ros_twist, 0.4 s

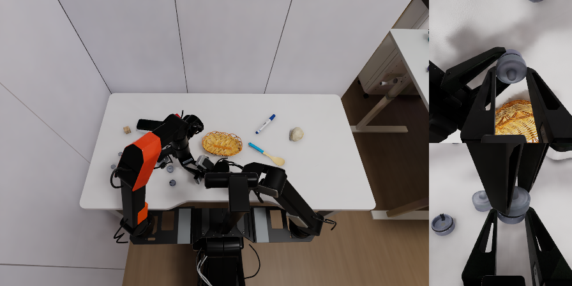R 230 146 52, 43 89 -16, 90 -44 0, 26. L 235 153 77, -1 0 -100, 88 48 -1, 30. Camera -167 38 937, 49 -1 -87, 0 -100 1

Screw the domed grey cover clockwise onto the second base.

right_twist: {linear: {x: -0.001, y: -0.002, z: -0.005}, angular: {x: 0.00, y: 0.00, z: 0.00}}
right_gripper: {position: 0.000}
left_twist: {linear: {x: 0.000, y: -0.001, z: -0.008}, angular: {x: -0.01, y: 0.00, z: -2.01}}
left_gripper: {position: 0.000}
